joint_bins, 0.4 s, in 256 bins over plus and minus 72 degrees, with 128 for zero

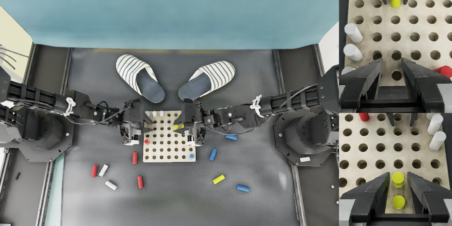R joints -5 13 41 -24 -13 19, 26 -13 37, -2 74 -67, 100 2 -1, 21. L joints 6 5 56 12 -16 -8, 29 88 29, 2 -71 -71, -100 -2 0, 22. Camera -156 2 783, 30 2 -95, 2 -100 -1

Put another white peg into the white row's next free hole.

134 116 136 150 128 110 85 122 106 133 121 144 117 85
